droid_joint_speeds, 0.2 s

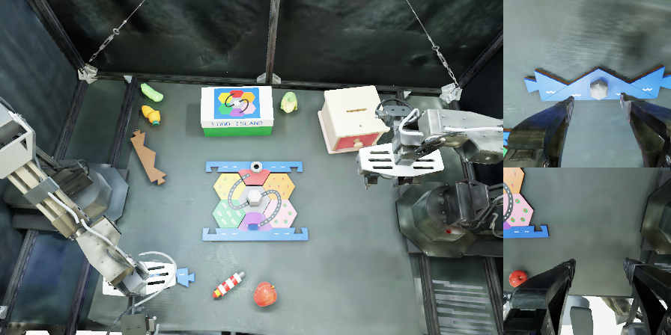R joints -4 -27 25 0 91 85, 3 -249 234, 0 0 -100, 5 -100 0, 50. L joints -43 0 37 0 51 35, -200 249 49, -1 -1 -100, -18 98 -1, 48. Camera -271 19 890, 41 1 -91, 5 -100 1

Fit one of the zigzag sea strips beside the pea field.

[0.00, 0.00, 0.00, 0.00, 0.00, 0.00, 0.15, 0.00, 0.09, 0.06, 0.00, -0.15, 0.00, 0.18]
